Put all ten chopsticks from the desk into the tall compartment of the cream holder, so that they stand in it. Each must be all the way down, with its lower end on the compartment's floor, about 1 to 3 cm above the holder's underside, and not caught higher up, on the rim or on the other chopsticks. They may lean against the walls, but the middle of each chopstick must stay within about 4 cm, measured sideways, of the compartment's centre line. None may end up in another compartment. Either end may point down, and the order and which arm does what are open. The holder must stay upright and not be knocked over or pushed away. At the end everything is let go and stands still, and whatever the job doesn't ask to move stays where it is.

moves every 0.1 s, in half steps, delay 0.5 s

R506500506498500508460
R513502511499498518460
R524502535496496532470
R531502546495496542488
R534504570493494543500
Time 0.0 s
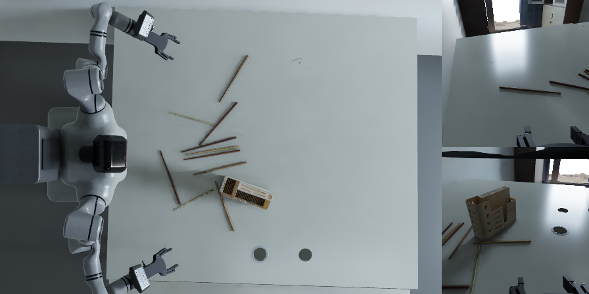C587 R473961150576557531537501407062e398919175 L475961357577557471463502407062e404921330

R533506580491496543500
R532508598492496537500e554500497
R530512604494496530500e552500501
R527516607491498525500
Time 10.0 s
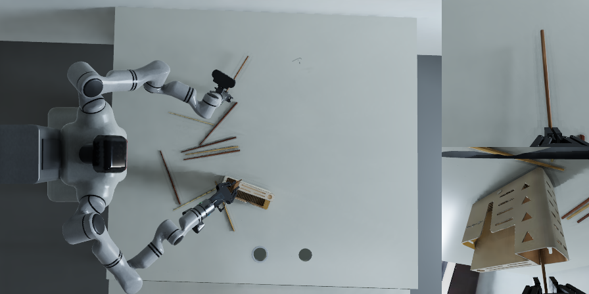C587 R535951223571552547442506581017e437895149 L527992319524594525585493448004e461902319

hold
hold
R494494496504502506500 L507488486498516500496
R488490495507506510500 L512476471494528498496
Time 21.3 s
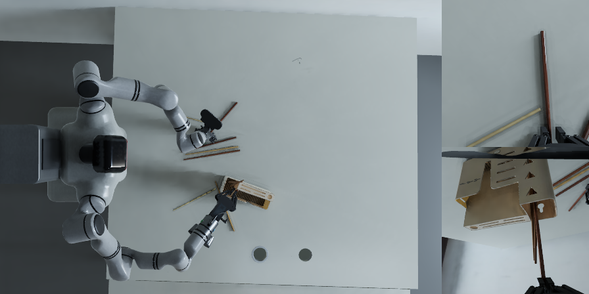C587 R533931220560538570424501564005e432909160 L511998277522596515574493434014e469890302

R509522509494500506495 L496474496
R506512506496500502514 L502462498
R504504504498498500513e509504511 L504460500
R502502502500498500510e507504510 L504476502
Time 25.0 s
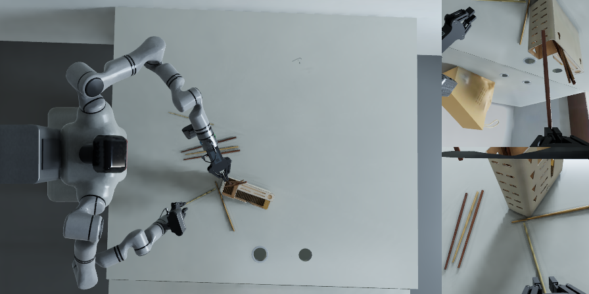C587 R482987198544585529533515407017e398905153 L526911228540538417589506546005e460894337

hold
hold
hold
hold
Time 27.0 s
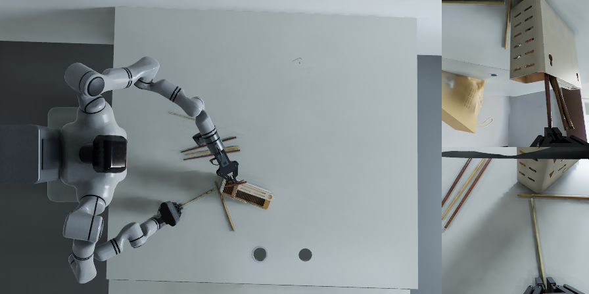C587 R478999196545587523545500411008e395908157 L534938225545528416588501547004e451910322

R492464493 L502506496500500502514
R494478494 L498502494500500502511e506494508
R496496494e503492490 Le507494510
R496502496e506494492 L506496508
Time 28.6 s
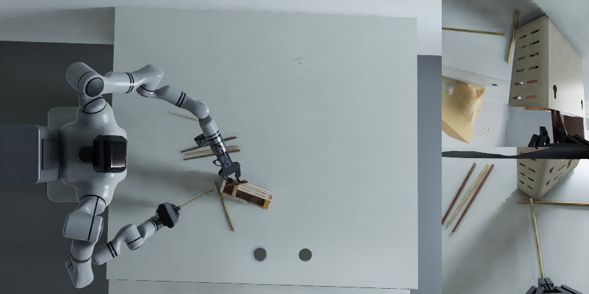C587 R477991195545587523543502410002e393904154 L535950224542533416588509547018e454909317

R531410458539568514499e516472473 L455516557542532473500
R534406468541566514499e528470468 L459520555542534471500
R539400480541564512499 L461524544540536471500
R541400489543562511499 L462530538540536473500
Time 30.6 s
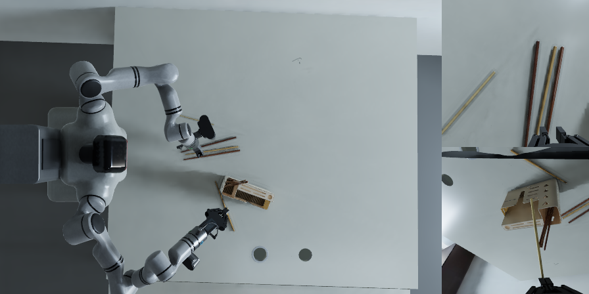C587 R526904207562564546430519569002e441886146 L500986258522596484536477410018e468890320

hold
hold
hold
hold
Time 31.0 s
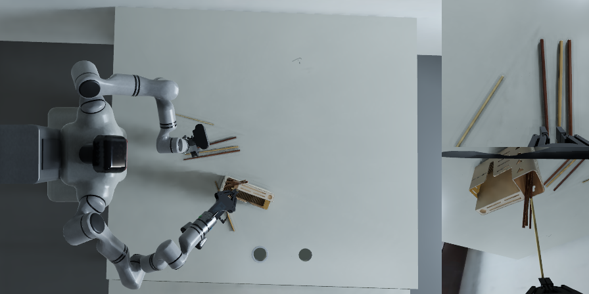C587 R532906222563554557433499574002e445896155 L497991261527596500526493404018e469891310

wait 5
R500512500 L500510500
R498526498 L502520500
R494552496 L502524502
R494568494 L500524500
R494576496 L500518500
R496576498 L500512500
R496578500 L502508500502500500494
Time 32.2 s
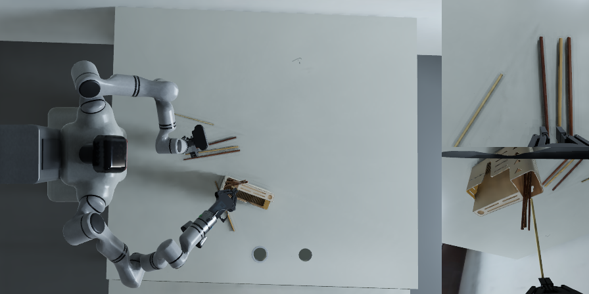C587 R532908222562553557433499574002e444898156 L496993261527596500526493404018e468892309

R496578498 L500510500502500500494
R498576498 L500508498500500500492
R498574500 L502506498500500500495
R504566506498502506499 L502502500500500500490
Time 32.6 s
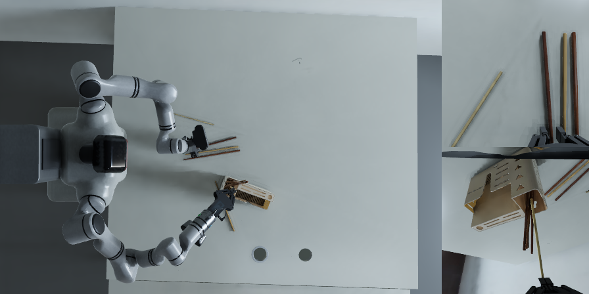C587 R532922221562553557433499574002e437905159 L496997261527596500526493404018e467895308

R511558509497500512499 L502500498500500500493
R513534511494498508499 L500486498
R511520509496500506499 L498472498
R506512508498500504517 L500462502
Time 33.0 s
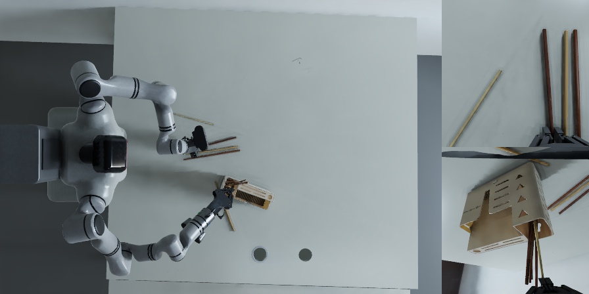C587 R531938220562554557433499574002e431911163 L496999260527596500526493404008e466895307

R504506506498500502517 L502460504
R502502504498500500512 L502476504
L504492506
L504498506
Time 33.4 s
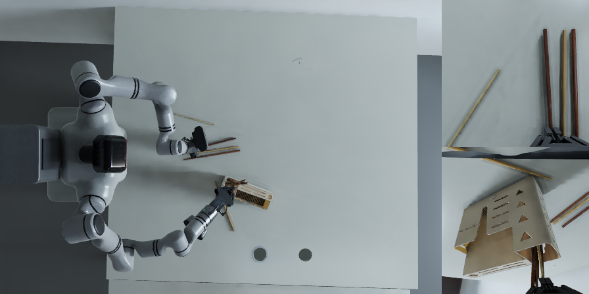C587 R533949221559559555434497575002e433912166 L496998259527596500526493404005e466895307

L504498504
L502498504
L502498504
hold
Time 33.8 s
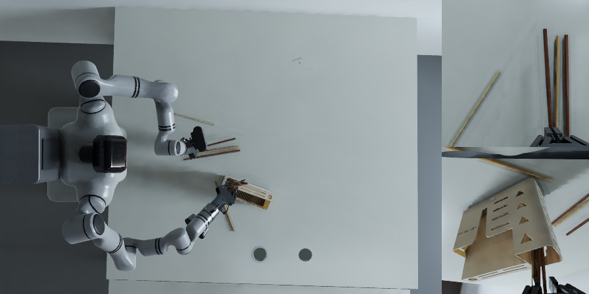C587 R534950222558560554434497575017e434912166 L495992259527596500526493404005e468892308

hold
hold
hold
R494492492511508509500 L503484490490494499496
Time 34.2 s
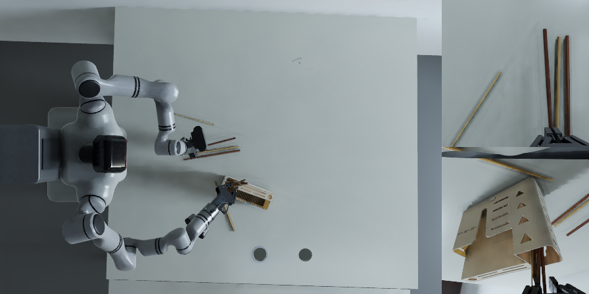C587 R534950222558560554434497575017e434912166 L495992260527596500526493404005e468892308

R487484485521516517500 L507470480480488499496
R480482469534532530500 L516448469466476500496
R473482460545544543500 L520428459454466501496
R473490458549546549500 L523416456448464505496
R475498457549548549500 L523414456448464509496
R479508459549550551500 L521412457449464513496
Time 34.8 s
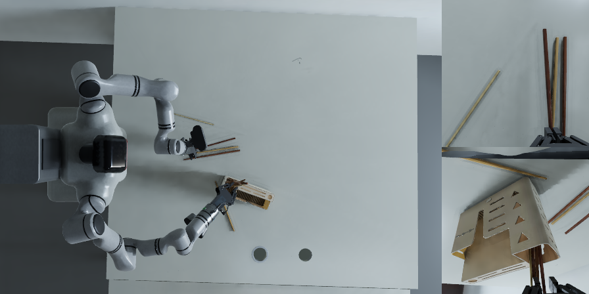C587 R533949222558560555437490577017e434912166 L495989258527596496529488405005e468892311

R482516461547550551500 L515412455449466517496
R486526463545550551500 L515410457449466523496
R488532465545552551500 L515408455449466525496
R490538465545554549500 L515406455452468527496
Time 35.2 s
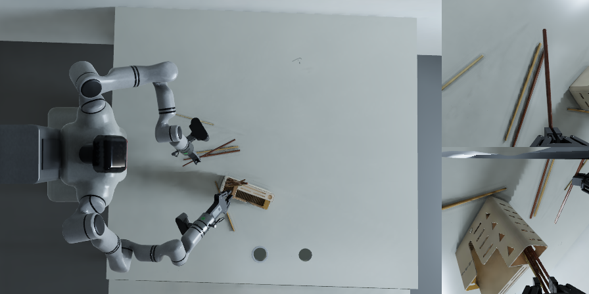C587 R529945214557559557475447581017e431913165 L499973247528591470551459424005e467891324

R490544465543556549500 L511406453452472531496
R492550464541556550534 L515404455454472533496
R494552466541556550534 L517404457454472535496e487526487
R494556468541560548522 L517402455454472535496e489528479
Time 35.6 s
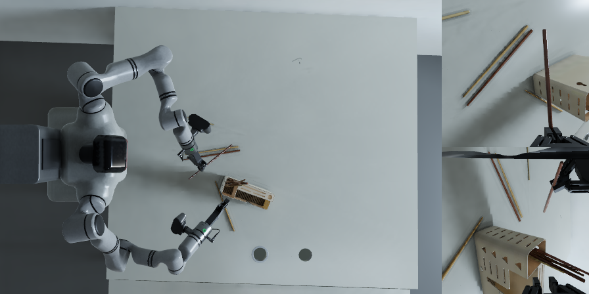C587 R526949206556561556530422555017e429914166 L503953237528578444573445460005e463892333

R496558470539560546506 L517408457456472539496
R496562468539562546500 L528406462458470535496
R498560468539564544500 L538406468458468535496
R496564470537564542500 L553428481461462524496
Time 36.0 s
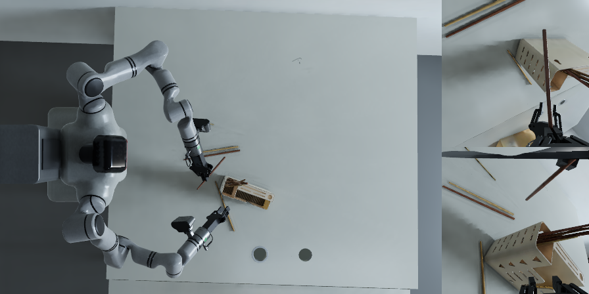C587 R524958198556564552573432506038e428916168 L507932227527561425590456496005e461895335

R496564470535566540500 L568452494467456518496
R496560472532562536500 L567486508478460507496
R496558474530558532500e504500504 L563510516488466499496
R499542482521544523500e500500498 L545520515494476498496
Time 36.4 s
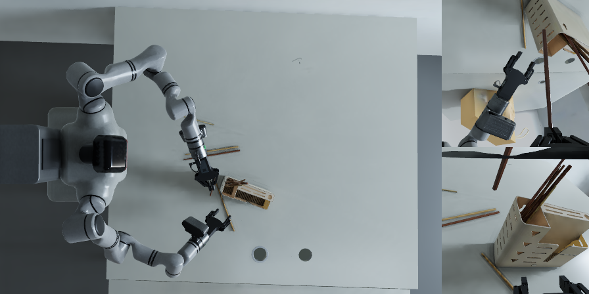C587 R524971191556569546581467451051e428917172 L513911220532542415595487529005e459899330

R499526484513528513500 L529518510498484498496
R497512490504514508500 L512510503500492498496
L502504498e502496508
Le505494512
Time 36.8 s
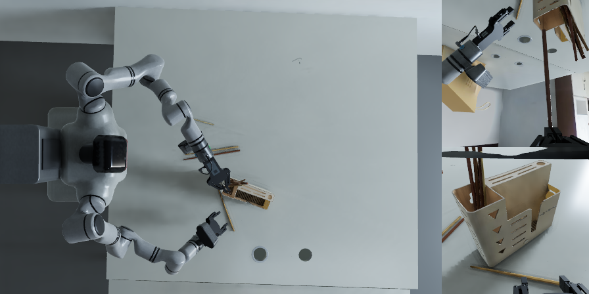C587 R523984185555574538551506414051e430918176 L527903220553529420583504556005e456906324

L504498504
hold
hold
hold
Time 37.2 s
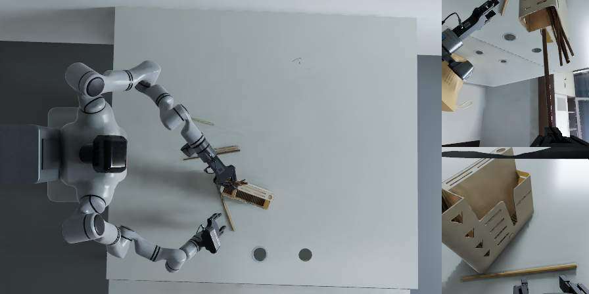C587 R523989182555577534533517407051e430918176 L532906222561528426577504564005e452910320

hold
R522506505 L500514502
R543510511502498500500 L500528502
R561506510 L498550502
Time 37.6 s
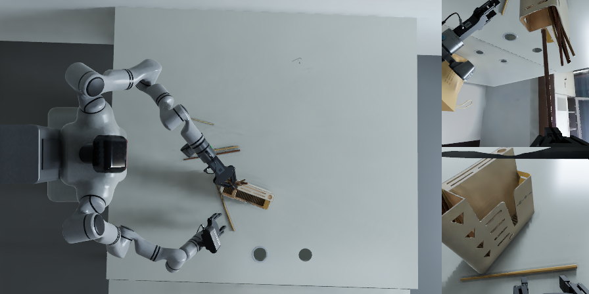C587 R523989182554577534533517407051e430918176 L532906222561528426577504564005e453909321

R562508506 L496564502
R544510503 L496574502e481508521
R526510500 L498576500e485504521
R512512497 L502574508
R508508498 L500574506
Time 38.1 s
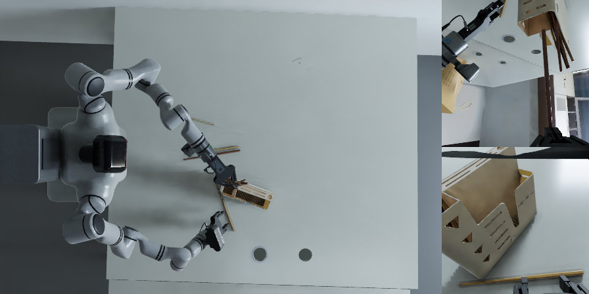C587 R527992184553577535534519408051e435916176 L532910222561527426577503564005e451910322

R494504492498492502500 L500572502
R479500487496484504500 L500570500
R461496480494476508500 L508562504496498506496
R447498481495466510500 L516552505497498510496
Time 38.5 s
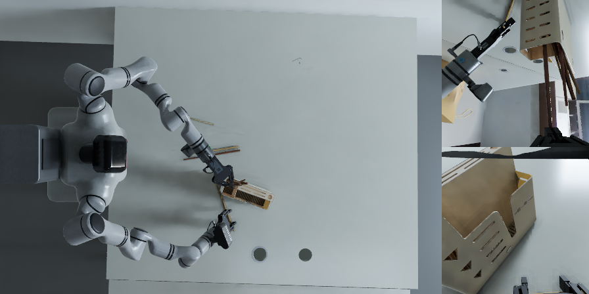C587 R534995185553577535535518408051e444912175 L531926222561528426577503564005e447913324

R449500479482464505496 L518530505498500508496
R451502479472464500500 L516516503498500506496
R445514489476462499483 L514506503498498502514
R447516485478464501484 L508504502500500502514
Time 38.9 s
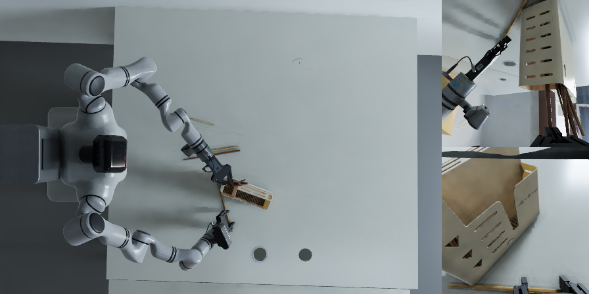C587 R530996184548579539542518411051e446910173 L531942222561528426576505564005e447913325

R457506487482466503483 L502500500500500502511
R453504493487464509490 L504496502
R456502497489464509490
R458500501488466507493
